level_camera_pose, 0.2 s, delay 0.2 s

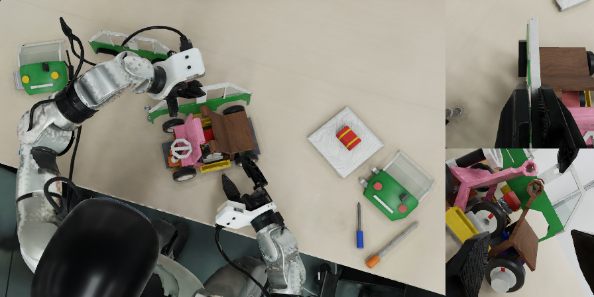R 23 830 219, -47 9 88, 48 -81 34, 69. L -43 762 357, 68 71 16, 23 -1 -97, 7. Camera 928, 0 95 30, 100 0 0
R506707305453509588548419534069 L489690339568571516523499403007

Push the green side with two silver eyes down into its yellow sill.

R506707305453509588548419534070 L489692339573566518524500403000
